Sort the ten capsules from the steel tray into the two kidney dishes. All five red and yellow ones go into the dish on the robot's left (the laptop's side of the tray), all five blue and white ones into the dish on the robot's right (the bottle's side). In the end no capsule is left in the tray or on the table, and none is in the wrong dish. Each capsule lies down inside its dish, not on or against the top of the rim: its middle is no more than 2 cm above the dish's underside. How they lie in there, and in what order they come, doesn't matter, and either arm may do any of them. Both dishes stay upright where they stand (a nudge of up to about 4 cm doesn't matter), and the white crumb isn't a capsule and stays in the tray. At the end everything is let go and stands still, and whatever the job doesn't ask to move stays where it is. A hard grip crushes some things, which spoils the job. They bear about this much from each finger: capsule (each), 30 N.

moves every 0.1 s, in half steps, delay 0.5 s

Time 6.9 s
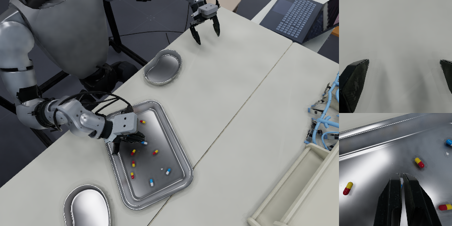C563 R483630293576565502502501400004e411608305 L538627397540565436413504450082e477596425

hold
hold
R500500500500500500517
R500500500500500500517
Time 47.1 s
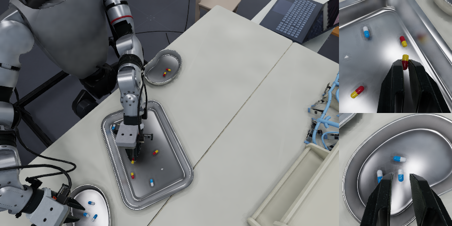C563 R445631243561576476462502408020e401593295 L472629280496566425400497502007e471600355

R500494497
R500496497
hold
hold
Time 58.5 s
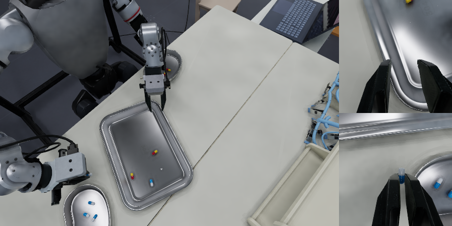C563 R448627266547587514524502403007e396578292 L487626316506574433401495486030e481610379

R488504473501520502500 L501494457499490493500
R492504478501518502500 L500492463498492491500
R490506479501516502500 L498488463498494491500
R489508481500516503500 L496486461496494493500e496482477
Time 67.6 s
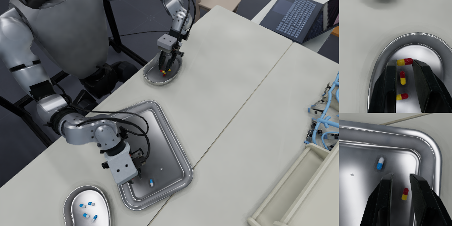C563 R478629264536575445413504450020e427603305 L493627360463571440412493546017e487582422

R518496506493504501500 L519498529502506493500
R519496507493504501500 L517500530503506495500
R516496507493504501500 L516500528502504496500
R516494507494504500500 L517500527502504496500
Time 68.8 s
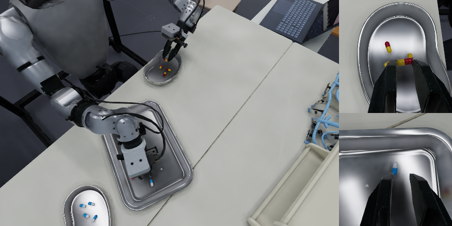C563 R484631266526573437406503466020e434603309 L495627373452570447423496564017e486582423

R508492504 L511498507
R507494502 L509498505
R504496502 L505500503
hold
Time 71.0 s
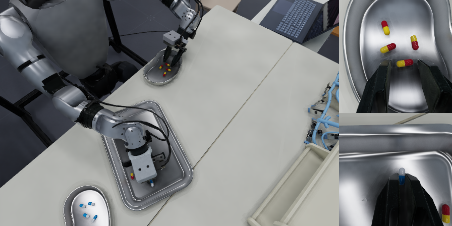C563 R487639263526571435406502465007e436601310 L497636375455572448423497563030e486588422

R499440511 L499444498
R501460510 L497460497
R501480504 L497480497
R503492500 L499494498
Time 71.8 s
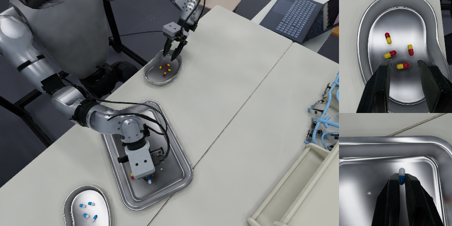C563 R485631264525571434406500465007e436601309 L497628375455573448422497563030e486581424

R502496499
hold
hold
hold
hold
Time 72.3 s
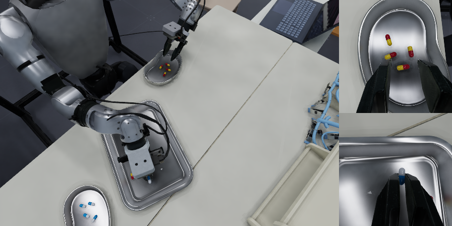C563 R486630265525571435406501465007e436601309 L497627375455572447422497563030e486581424

R482496484 L519492505500484500540
R463490466 L539484512500470503540
R450492456 L554480515498458501537
R450498459 L558480514498454501518
R450500459 L558482514497452500507
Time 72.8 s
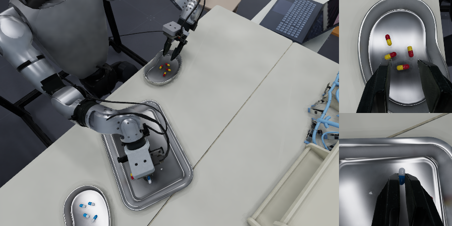C563 R486630264526571435406501465007e435601308 L497627375455572447422497563030e486581424

R450500459 L558480514496452501500
R448502457 L560482515497452500500
R448504457 L561482514497454500500
R447506456 L561484514497454500500
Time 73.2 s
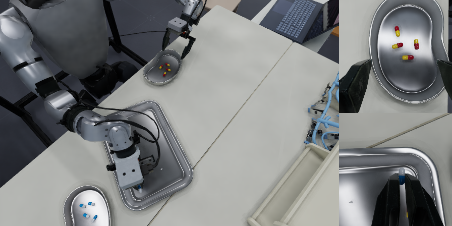C563 R479628258525571434406501466007e432601305 L502625377463572441413495549077e485578425

R444510455 L561486517497452500500
R447512458 L557490518497456500500
R454514463 L550490516499462498500
R459514469 L543492514499468498500
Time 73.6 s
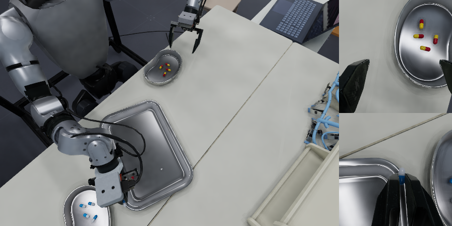C563 R470627249525570434406501465007e425600301 L511622380479571433403494524081e484574426

R470512480 L527496511500478500500
R473512483 L525496508499482498500
R475512482 L522498510499484498500
R470510480 L522498510502484499500
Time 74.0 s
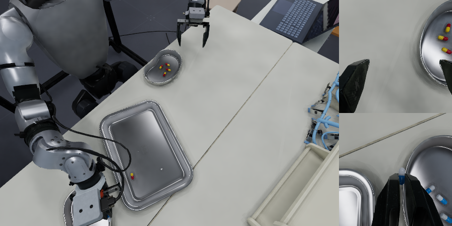C563 R462627242527571435407503464007e420597297 L519620382497570429400494499081e483572427

R473510483 L521500509502484499500
R477508485 L518500509500486500500
R476510484 L516500507500488500500
R476508484 L518500509500486500500
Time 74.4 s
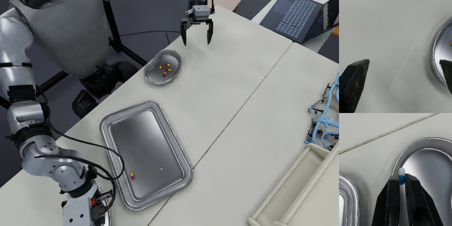C563 R459628239527572436407503464007e418596296 L523619383505570428401494487081e483571427

R478506487 L516500507500488500500
R485504489 L511500507500492500500
R488502492 L507500505
R488502492 L505502503
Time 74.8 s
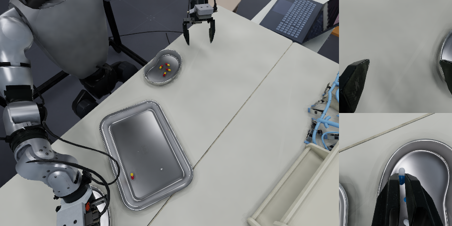C563 R456628236527572436407503464007e416594295 L526619384511570429402494479081e483571427

R489500493 L505502503
R489502493 L505502503
R492502496 L502504506
R493502498 L501502504
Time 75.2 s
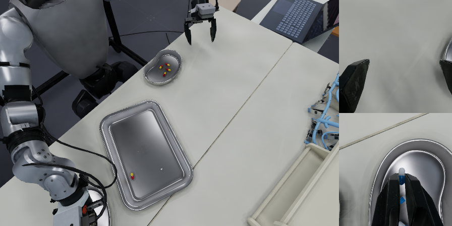C563 R454629235527572436407503464007e416594295 L528619384514570430403494475081e483571427

R496502498
hold
hold
hold
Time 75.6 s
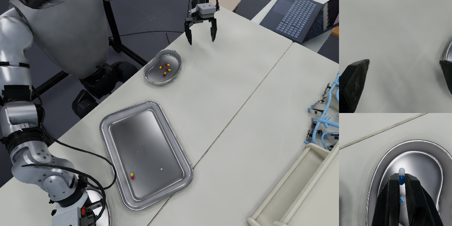C563 R453629235526572435406502465007e415594295 L528619384515569430404494473081e483571427

hold
R499520498
R496542495499498498500
R496552498
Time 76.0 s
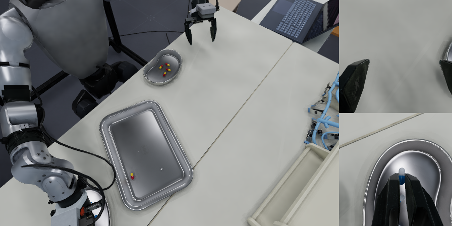C563 R453629234525572435406502465007e415594295 L528619384515570430404494473081e483571427

R500552503
R503532503
R501516502
R503508503501500502514
R504506505501498502514
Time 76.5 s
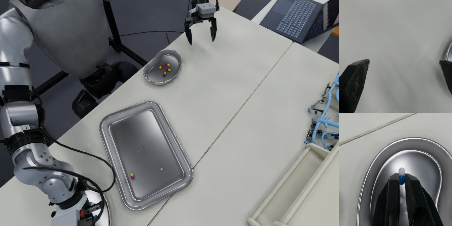C563 R452633233526571435406502465007e415594295 L528619384515570430404494473081e483571427

R504504505501498502508
R507502505
R505500503
R504500502
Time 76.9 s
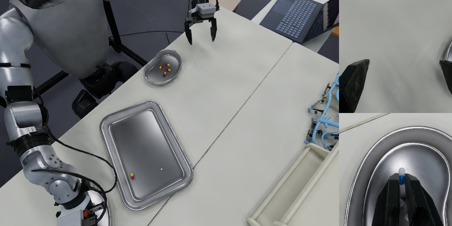C563 R452637233526571434406502465009e416596296 L528619384515570430404494473081e483571427

R504484502
R501468502
R501452502
R499442498
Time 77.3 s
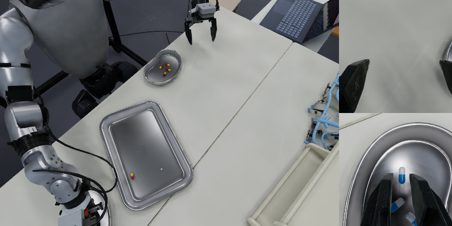C563 R452638234526571435406502465019e416596296 L528619384515570430404494473081e483571427

R500460500
R500482500
R500494500
R499496498
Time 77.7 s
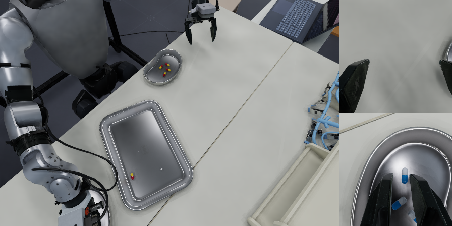C563 R452635234526572435407501464019e416595295 L528619384515570430404494473081e483571427

R497498500
hold
hold
hold
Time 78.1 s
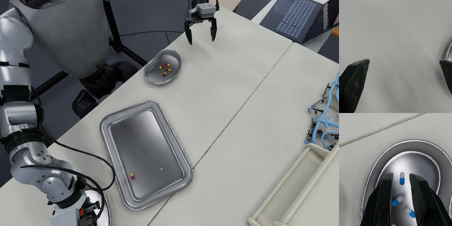C563 R453630234526572435407501464019e415594294 L528619384515570430404494473081e483571427

hold
R503498510503484500512
R511496522507470502512
R515498534508458506506
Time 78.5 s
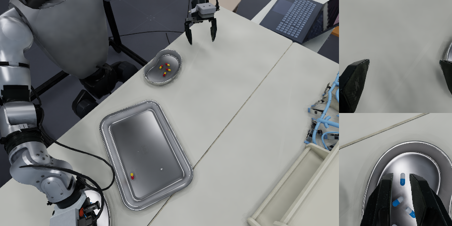C563 R453629234527571435407502464019e415593294 L528619384515570430404494473081e483571427

R521502540509454505500
R521502540508452506500
R518504537509454508500
R516506538508454509500
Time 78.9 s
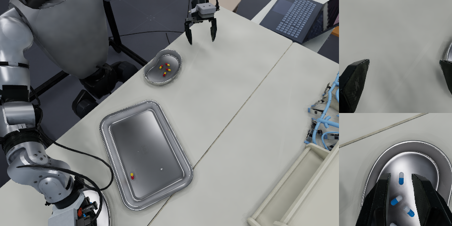C563 R452629234527572436407502463025e414593294 L528619384515570430404494473081e483571427

R517502536505456509500
R514504535505456509500
R517502533505456509500
R514502530502456509500
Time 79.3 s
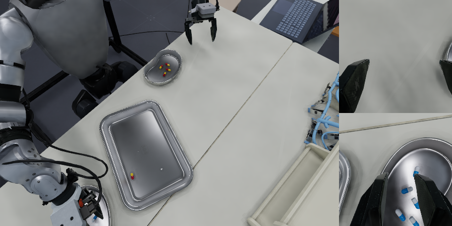C563 R456628239542575449420503440031e411590293 L528619384515570430404494473081e483571427

R513504531502456509500
R512506529502456512500
R514502530501454510500
R512504527501456510500
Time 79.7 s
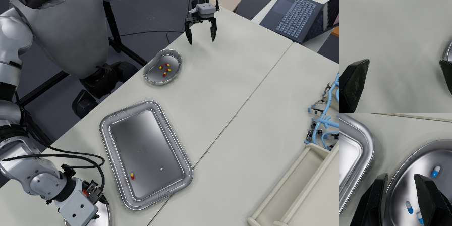C563 R459628246550579465439503421031e410586292 L528619384515570430404494473081e483571427

R509508529501456510500
R512506527499458511500
R514506530498456510500
R513506528498460510500
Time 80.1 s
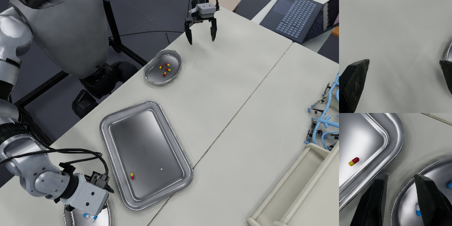C563 R463628252554582482464504407031e411583291 L528619384515570430404494473081e483571427

R511506522496464508500
R510504518498470507500
R506504508498482504500
R505504506498486504500
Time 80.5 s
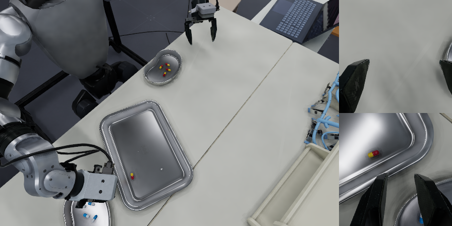C563 R467628258552586499494503400031e413581290 L528619384515570430404494473081e483571427

R508502509497486503500
R509502511497482503500
R510502512498480504500
R511500509497482503500
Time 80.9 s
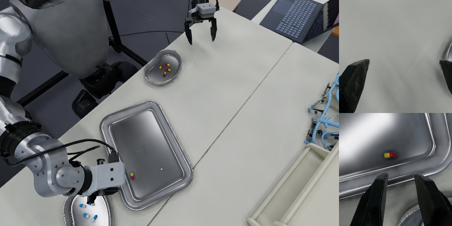C563 R469629263547588509515503401031e416580290 L528619384515570430404494473081e483571427

R504500502498492501500
hold
R502498496
R502498496
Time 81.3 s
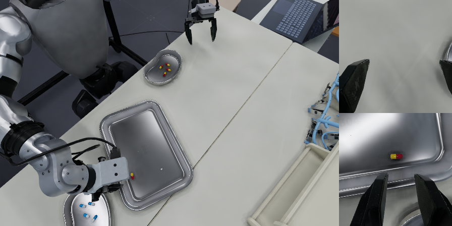C563 R470630265544589513524503403031e417580291 L528619384515570430404494473081e483571427

R502498496
R502498496
R503498497
hold
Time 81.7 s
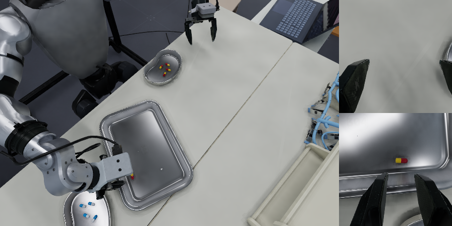C563 R471630267542589516530503405031e418580291 L528619384515570430404494473081e483571427

hold
hold
hold
R511522504
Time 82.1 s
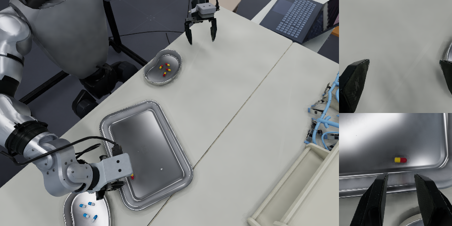C563 R471630266542589515529502404031e419580291 L528619384515570430404494473081e483571427

R522548510
R515540506
R503536497
R503536497
R503530500
R496516495
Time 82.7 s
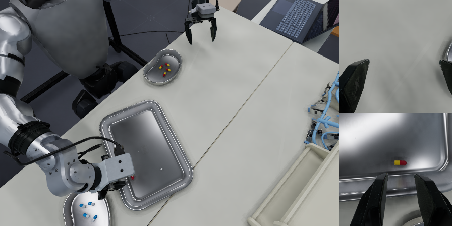C563 R473632267543589516530503405031e420581291 L528619384515570430404494473081e483571427

R492508496498502504483
R494506500500500503483
R496506501500500503490
R496506501
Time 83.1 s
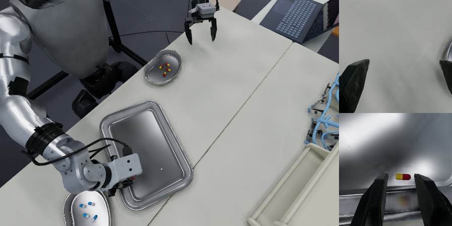C563 R475638269543589517530503405031e424585293 L528619384515570430404494473081e483571427

R496504501
R496504501
R496488501500500503507
R493472501
